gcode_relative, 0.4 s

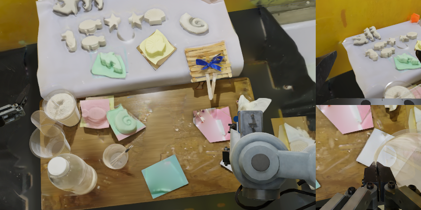R 291 -194 107, 22 -12 -97, -3 -99 11, 3. L 424 342 274, 93 -23 -27, -25 -97 -2, 101. Camera 131 -4 910, 34 2 -94, 1 -100 -1

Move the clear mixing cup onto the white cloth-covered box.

T1 G91 G1 X0.8 Y0.3 Z35.2 A0.0 B-0.2 C0.0 S0.0
